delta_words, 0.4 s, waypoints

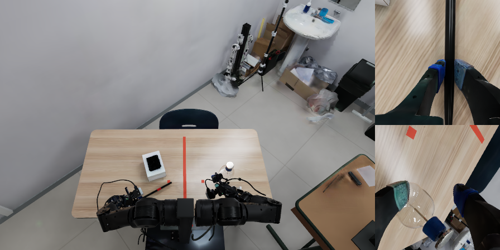R 192 1233 445, -32 71 63, -40 -70 58, 50. L -235 1343 369, 56 77 32, 50 0 -87, 11. Camera 1374, 2 83 56, 100 -3 0

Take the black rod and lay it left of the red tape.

R near 1 tipaway 0 close 1 L down 12 near 2 tipaway 1 tipleft 1 close 11
